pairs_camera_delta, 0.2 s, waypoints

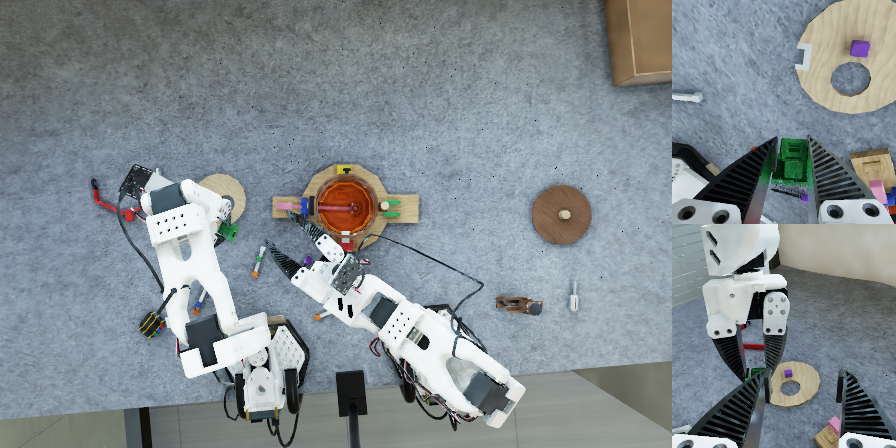R -62 10 587, -81 -55 19, 58 -81 11, 33. L -150 -4 640, 9 19 98, 44 -89 13, 14. Camera 696, -1 -1 -100

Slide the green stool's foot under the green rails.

R: position x=-16 y=+13 z=+17 rotation rx=-0.1 ry=-2.0 rz=-3.7 grip=+1 | L: position x=+10 y=+0 z=+6 rotation rx=+0.0 ry=-0.1 rz=+2.3 grip=-14
